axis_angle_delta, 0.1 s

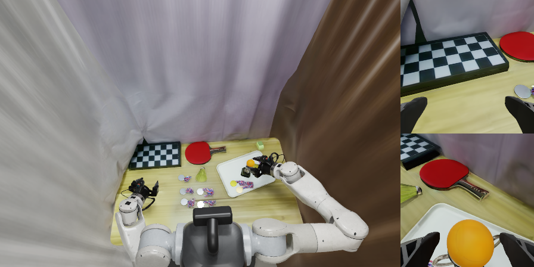R 420 -266 166, 56 55 -62, 71 -71 1, 64. L 357 301 151, 79 -23 -57, -28 -96 0, 82. Camera -107 40 1319, 54 -2 -84, -6 -100 -1

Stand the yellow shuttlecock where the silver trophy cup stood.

right position: 0.1 0.0 0.0; rotation: -0.01 -0.98 -0.21 0.2; gripper: 6.6
left gripper: 8.2
